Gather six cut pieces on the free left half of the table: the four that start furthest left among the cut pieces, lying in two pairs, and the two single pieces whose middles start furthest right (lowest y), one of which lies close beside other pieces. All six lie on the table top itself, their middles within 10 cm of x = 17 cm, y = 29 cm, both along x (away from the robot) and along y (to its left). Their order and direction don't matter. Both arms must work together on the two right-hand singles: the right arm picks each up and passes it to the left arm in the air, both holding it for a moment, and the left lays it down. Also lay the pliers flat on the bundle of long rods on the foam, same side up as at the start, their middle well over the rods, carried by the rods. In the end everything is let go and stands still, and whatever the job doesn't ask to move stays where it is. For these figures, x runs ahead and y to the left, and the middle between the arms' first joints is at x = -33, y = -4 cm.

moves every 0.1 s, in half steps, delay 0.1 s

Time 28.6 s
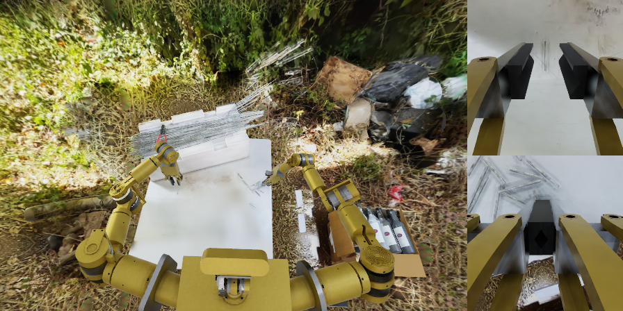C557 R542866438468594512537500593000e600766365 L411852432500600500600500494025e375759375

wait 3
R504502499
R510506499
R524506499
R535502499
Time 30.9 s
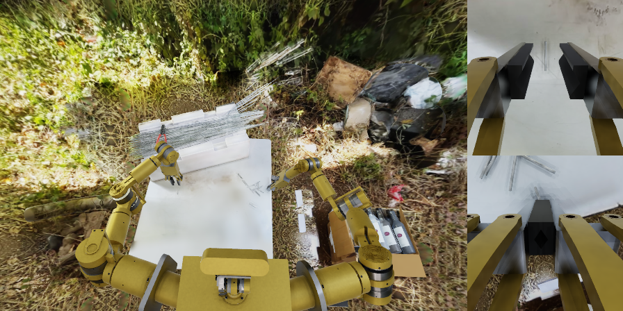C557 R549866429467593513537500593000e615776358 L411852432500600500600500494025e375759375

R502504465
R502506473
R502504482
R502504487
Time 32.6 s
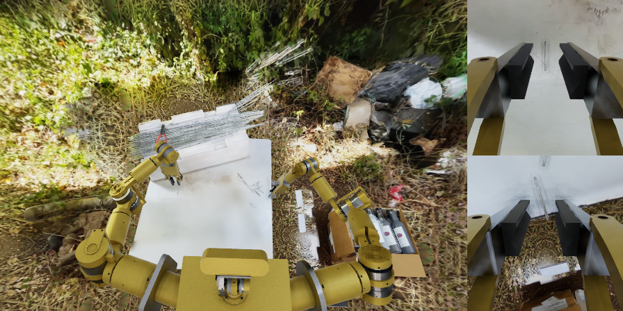C557 R552866420479598508526498597025e612774360 L411852432500600500600500494025e375759375

R490490501495470472500
R489490500495474477500
R486488500495480483500
R490492501495488489500
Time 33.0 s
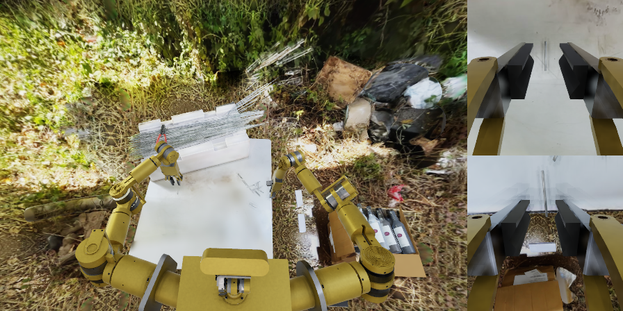C557 R553865420498600501506500600025e596763365 L411852432500600500600500494025e375759375

R487492501497494494500
R492494500
R494496500
hold
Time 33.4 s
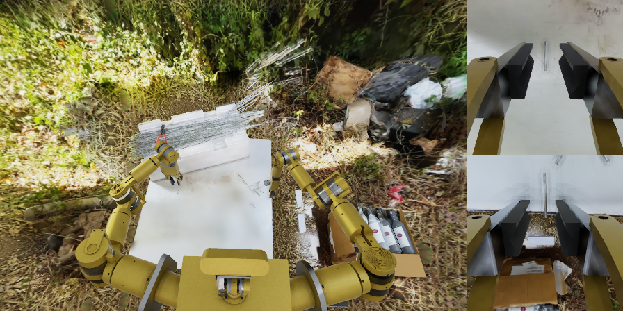C557 R551864420500600499504501600025e589758366 L411852432500600500600500494025e375759375

hold
R497504503500496500486
R497510506500492500486
R497510503500496500491
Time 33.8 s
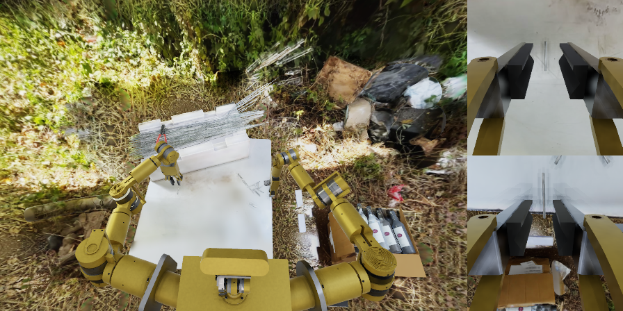C557 R551866421500600499500501600011e588757366 L411852432500600500600500494025e375759375

R497508500
R497504500
hold
hold
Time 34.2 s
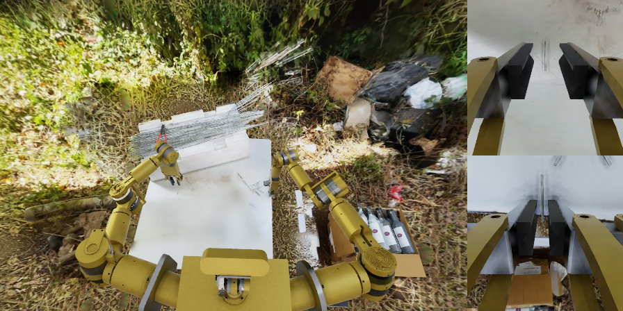C557 R551867421500600499500501600010e586756366 L411852432500600500600500494025e375759375

hold
hold
R500502500
hold
R500502500
R500504500
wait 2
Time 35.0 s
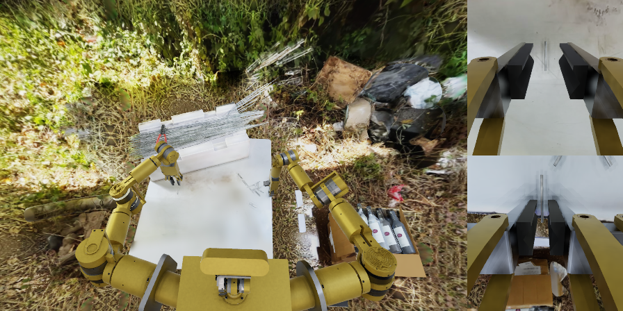C557 R551867421500600499500501600010e585755366 L411852432500600500600500494025e375759375

R500504500
hold
R500500500
hold
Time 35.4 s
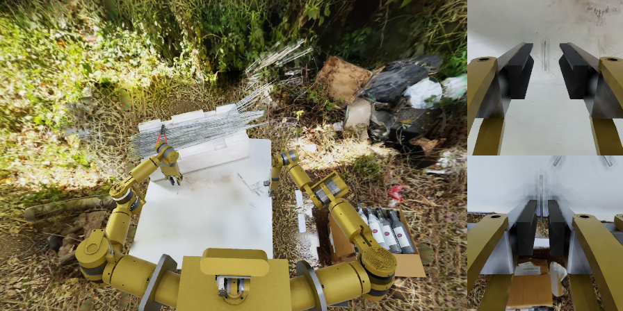C557 R551867421500600499500501600010e585755366 L411852432500600500600500494025e375759375

hold
hold
R500502500
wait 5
R500500500500500500495
R500500500500500500495
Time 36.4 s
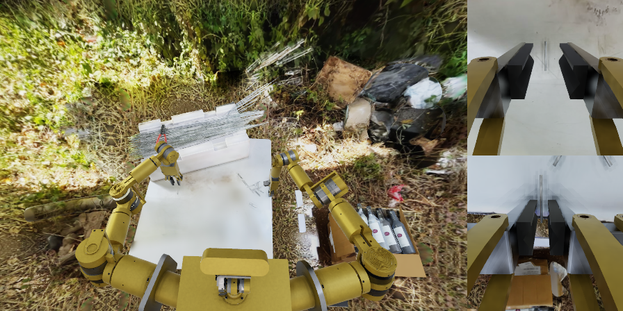C557 R551867422500600500500500600007e585755366 L411852432500600500600500494025e375759375

R500500500500500500495
hold
hold
hold
R500500500500500500508
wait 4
R496488501 L511496495502500493509
R490476501 L523494492500500486509
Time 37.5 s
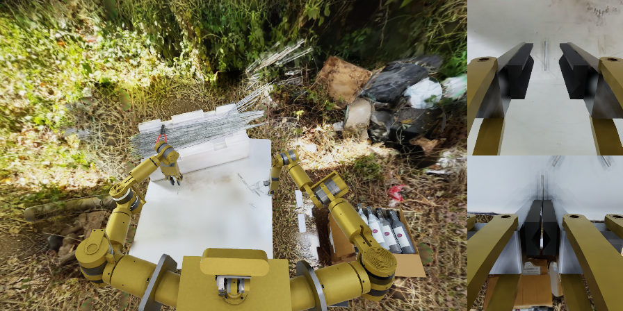C557 R551867421500600499500501600002e585755366 L412851432502600501600498494029e373759375

R473450501500510503500 L540486484499498473505
R459428498501518507500 L561476477498498460500
R451432489500534514500e541526502 L578468469498500449500
R451448478500552520500 L593464463498498441500
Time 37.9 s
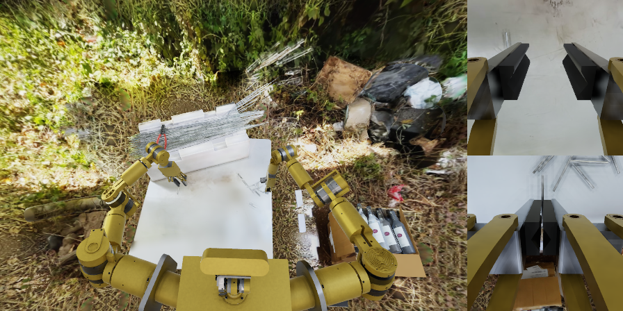C557 R541853420494600500517502599002e588756366 L427846427531595499595469495033e363764370

R448458472495556521500 L593464461495498438500
R452462471493552521500 L594466459495500438500
R450456471491554522500 L597466459495498438500
R450458471488554522500 L597466456494498436500
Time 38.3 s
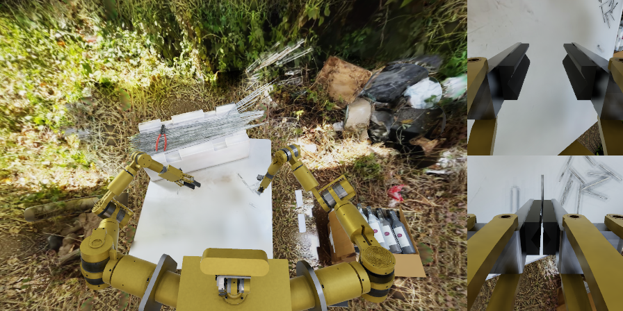C557 R531845414479598500553511584002e595764365 L447837420568573498573432495033e354773362

R448458469485552522500 L598466455494498436500
R447456468483552522500 L600468456493498438500
R445456469481550524500 L603466456493500438500
R445456469480550522500 L605462456493500435500
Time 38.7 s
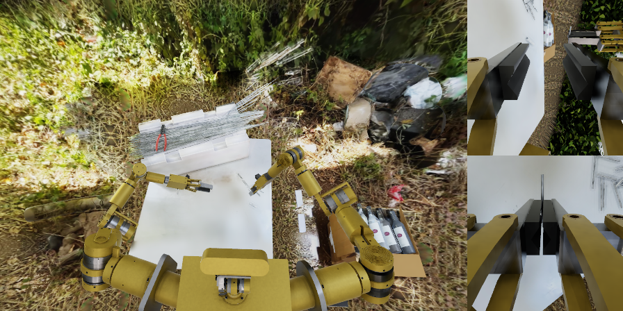C557 R519835407463593501579531553002e598771362 L468828412594533497533406496033e358787352

R447458468477550522500 L602472465494500450500
R444458468476546524500 L598480475493500467500
R454466472477538519500 L581486486496500484500
R461472477481530515500 L567494494
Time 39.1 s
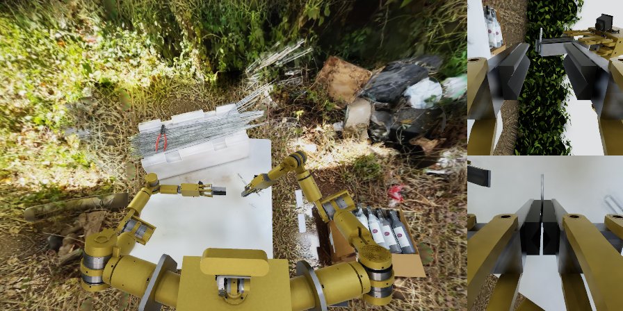C557 R507825401447585502585552509002e596778357 L490823405600501496501400501033e375795350

R473480484487520510500 L543496495
R485488490493510507500 L526498495
R493494496497504503500 L511498497
L504498499
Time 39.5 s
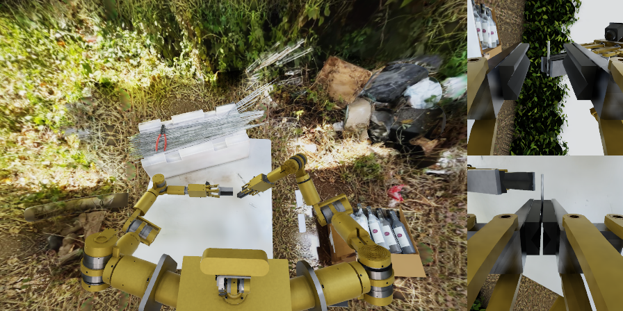C557 R503822398443582502582557497002e595780355 L495822405600501496501400500033e380795350

hold
hold
hold
L508500500500500497483
L520498500499500499483
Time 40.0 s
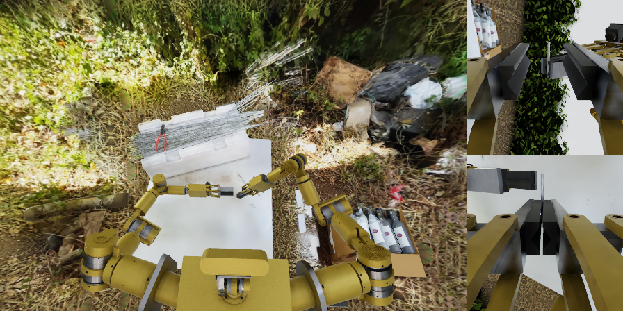C557 R503822398443582502582557497002e594780355 L496822405600500496500400500026e381795350

L534496501500500500490
L538496499
L531496498
L523498498
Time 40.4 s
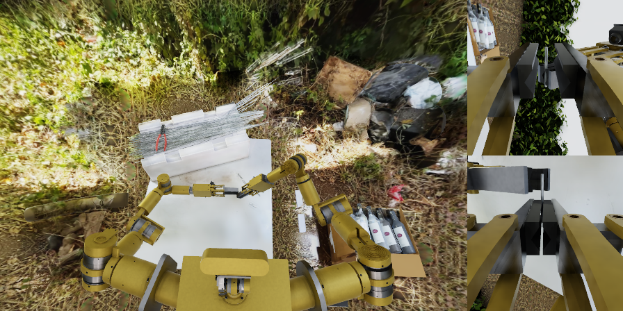C557 R503822398443582502582557497002e594780355 L502821405600500496500400500016e384794351

L511498500
hold
hold
hold
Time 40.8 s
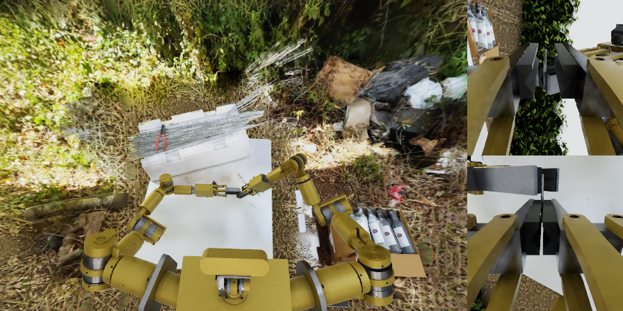C557 R503822398443582502582557497002e594780355 L504821405600500496500400500016e386794352

hold
L500500500500500500484
L500500500500500500484
L500500500500500500495
hold
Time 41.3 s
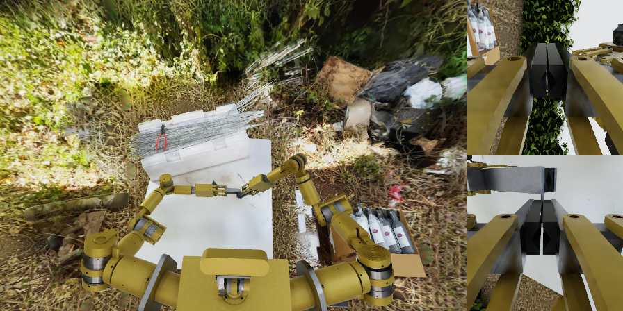C557 R503822398443582502582557497002e594780355 L504822405600500496500400500001e386794352

hold
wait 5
R500500500500500500524
R499500499500500500524
R500500500500500500516
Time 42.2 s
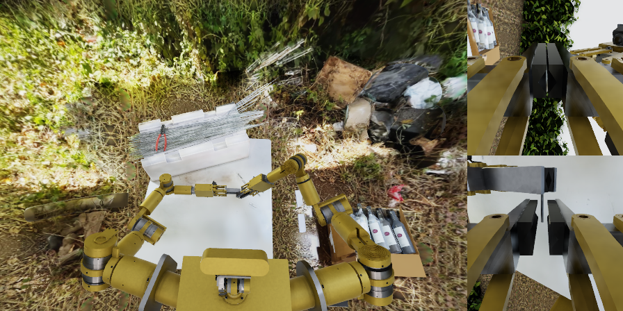C557 R503822398443582502582557497017e594780355 L504822405600500496500400500001e386794352

hold
hold
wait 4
R510492499 L486500500
R518484499 L473500501
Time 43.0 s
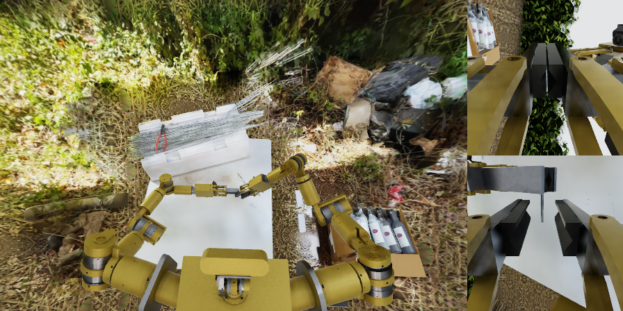C557 R503821398443582502582557497025e596780355 L504821405600500496500400500001e384794351

R545472501 L443504502500500503500
R571462501500502497500 L415504504500500506500
R600480506500502483500 L392522512501500527500
R620500506500500475500 L379536519502500545500
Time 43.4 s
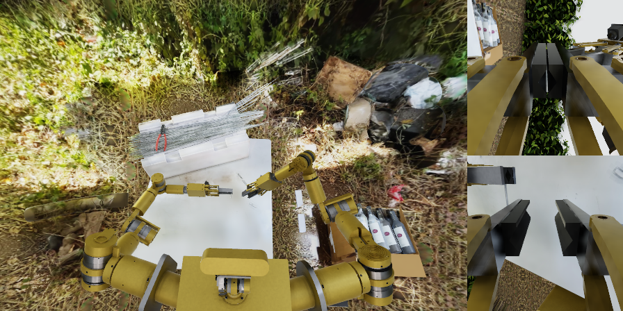C557 R515816397446584501584554497025e600779357 L491822405600505496505400501001e376794350

R623506506502502473500 L371542519506500558500
R626510506500502472500 L371544522507500565500
R626510506500500472500 L369542523507502565500
R626510506500502472500 L372538526507500565500
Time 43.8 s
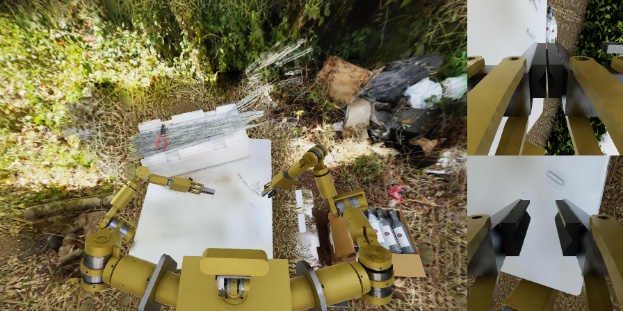C557 R541817397464593501593536497025e610773361 L465832409588547495547412500001e354785352

R624510505500502472500 L375534529507502565499
R624510505499500473500 L376532528506502564499
R617510503499500473500 L379530531506500564499e516450543
R609510503500502475500 L381530526506502564499e533458543
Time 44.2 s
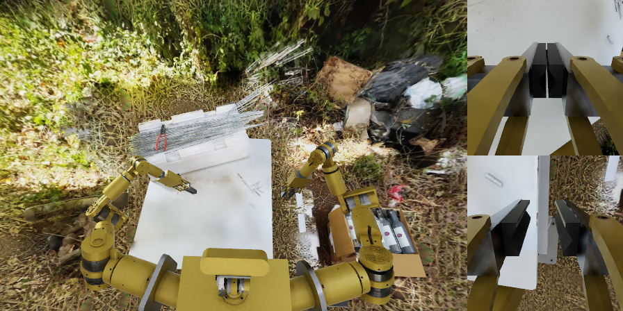C557 R570820397487599500599513497025e621768363 L432843415549587498587451498001e350770362

R586506503500502480500e551474501 L388530525505502562499
R568504501500502486500e548472501 L388532525505502562499
R551502504500500489500 L419552520503502547499
R530502502499500493500 L447574512501502533499
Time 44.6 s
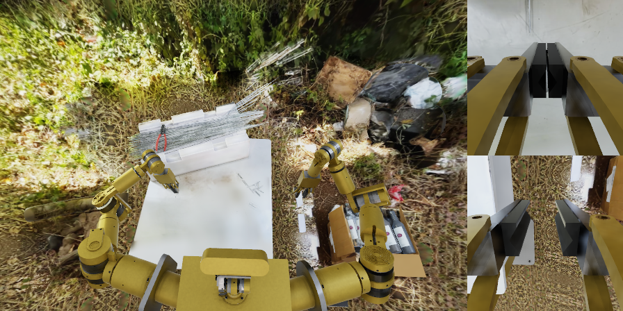C557 R585821397499600500600501496025e629764363 L410851420507600500600493496001e358765368

R513500502 L473576501500502517499
R504500501 L497566497
Re516488499 L499548496
Re517486500 L499530496
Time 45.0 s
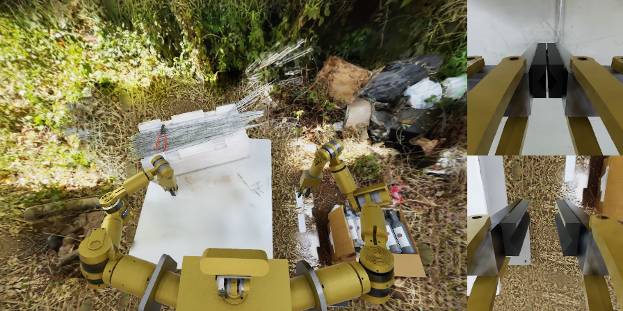C557 R586822397500600500600500496025e630763363 L406865420500600500600500496001e363768368

R506498500 L500514497
hold
hold
hold
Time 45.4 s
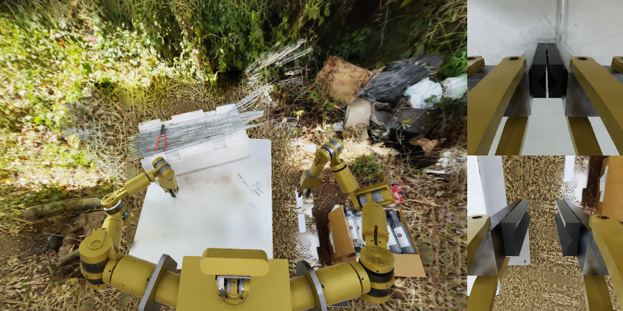C557 R587821397500600500600500496025e631762363 L406867420500600500600500496001e363769368

hold
hold
hold
hold
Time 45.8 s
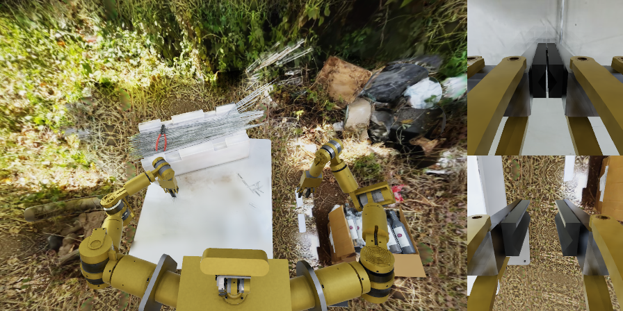C557 R587821397500600500600500496025e631761363 L406867420500600500600500496001e363769368

L500500500500500500540
L500500500500500500540
L500500500500500500540
L500500500500500500528
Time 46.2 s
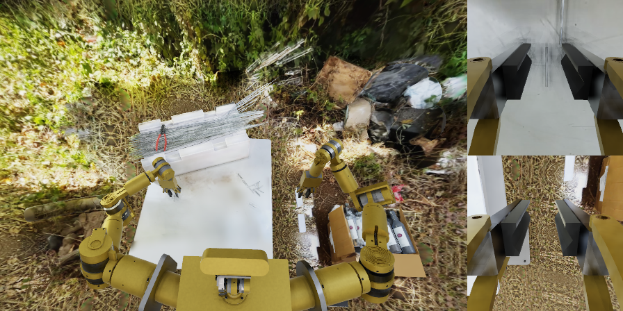C557 R587821397500600500600500496025e632761363 L406867420500600500600500496043e363769368

L500500500500500500515
L500500500500500500506
hold
hold
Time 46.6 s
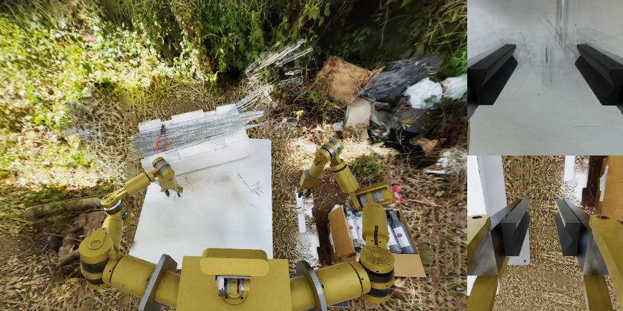C557 R587821397500600500600500496025e632761363 L406867420500600500600500496057e363768368

hold
L500486500
L500470500
L518446507503504494500
L538428513506510492500
L580446528516522485500
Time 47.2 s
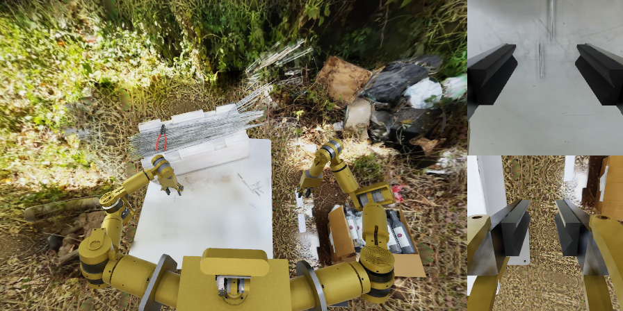C557 R587821397500600500600500496025e632761363 L410857420503600502600498492057e363767369

L618472539524532476500
L624482533524534476500
L624484530526532478500
L625484532527532479500
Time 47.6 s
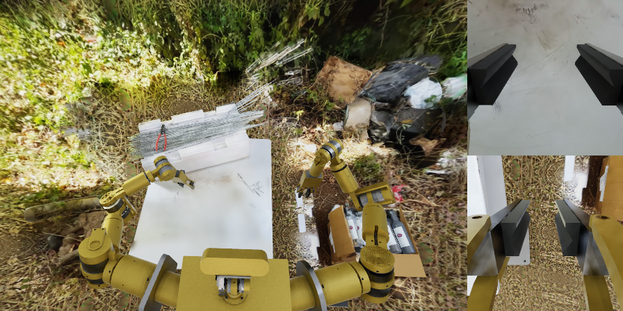C557 R587821397500600500600500496025e632761363 L436851430522596518593485466057e364768368

L624484530529532481500
L625484529530530482500
L624486528531530484500
L625486529536530485500
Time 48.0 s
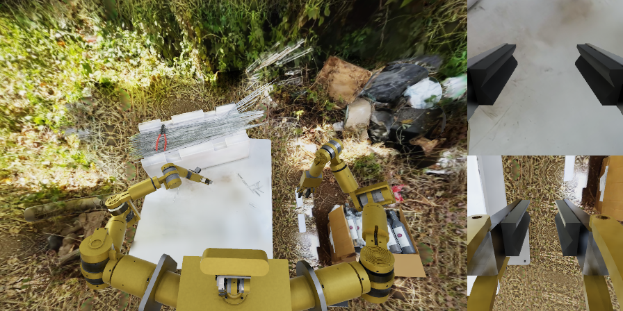C557 R587821397500600500600500496025e632761363 L464846437542585533579484440057e369773367

L625488529536528485500
L625494526534526486500
L624496530534522489500
L610524533524516493500
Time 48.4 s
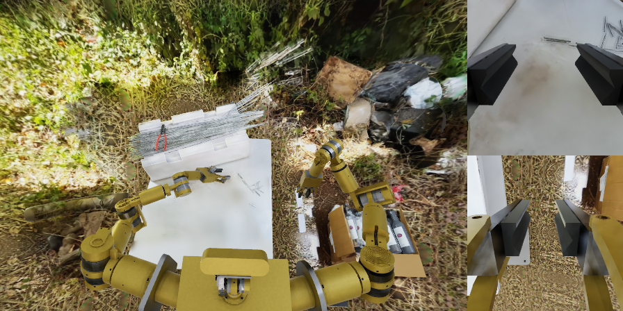C557 R587821397500600500600500496025e632761363 L488843445556570544566494425057e378777365

L596552538513510496500
L570554535504504499500
L550546529
L534528520e569492491
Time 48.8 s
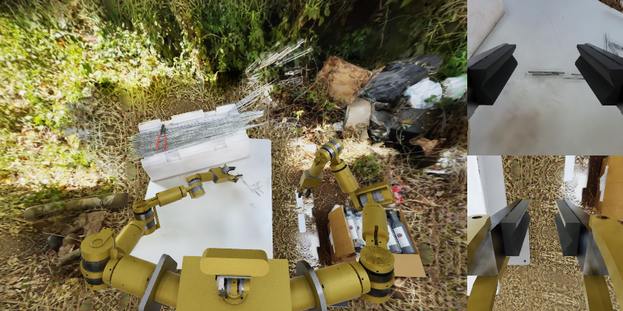C557 R587821397500600500600500496025e632761363 L506855453561565546560500420057e397778364

L522514512e548496492
L516508502
L506500500
hold
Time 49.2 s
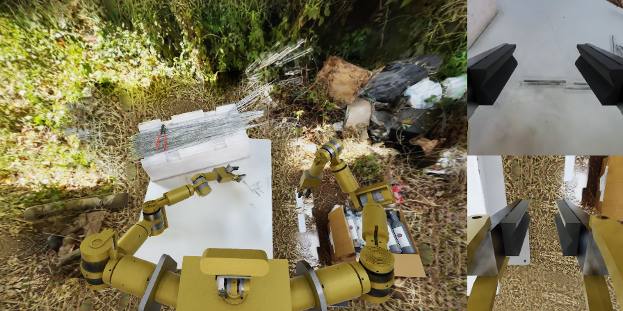C557 R587821397500600500600500496025e632761363 L509857455561565546561500420057e405777363

hold
hold
L501506501501500499460
L500510503501500499460
L499522501501498501470
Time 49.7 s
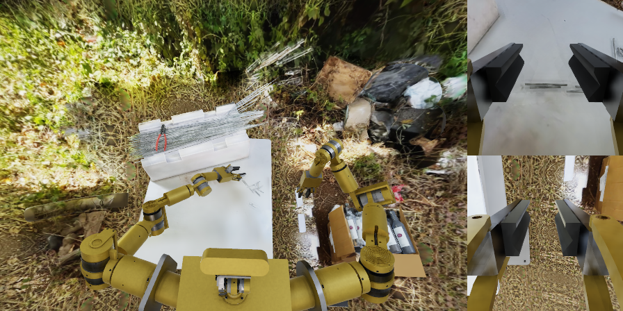C557 R587821397500600500600500496025e632761363 L509857455561564546560500420035e406777363

L497530503501498501490
L499530499
L500526500
L501518499
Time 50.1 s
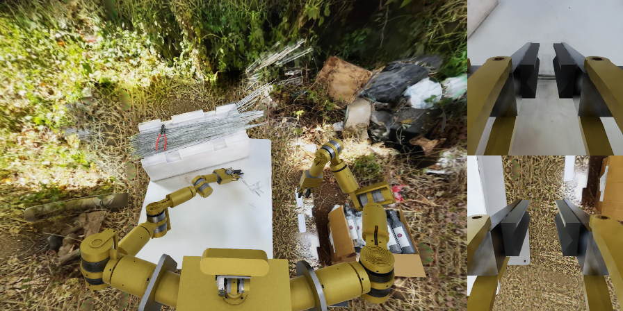C557 R587821397500600500600500496025e632761363 L508864456560564547561502420014e410778361

L504508499
L501504499
hold
hold
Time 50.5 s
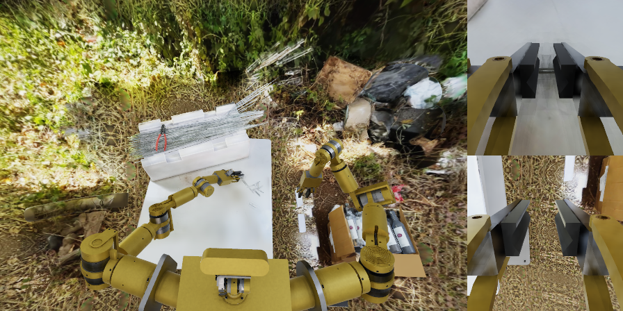C557 R587821397500600500600500496025e632761363 L508865455560564547561501421014e413778360

hold
L499502501
hold
L503502500
hold
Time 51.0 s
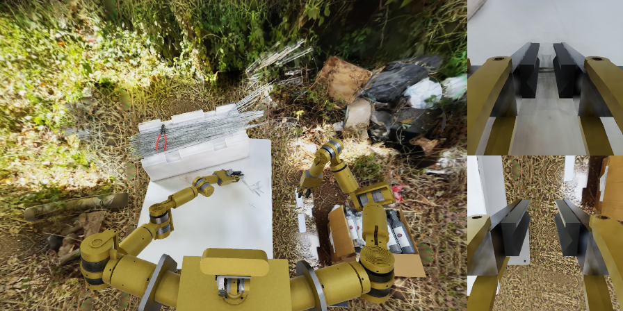C557 R587821397500600500600500496025e632761363 L508865455560564547561501421014e413778360

L501502499
hold
L499504501
hold
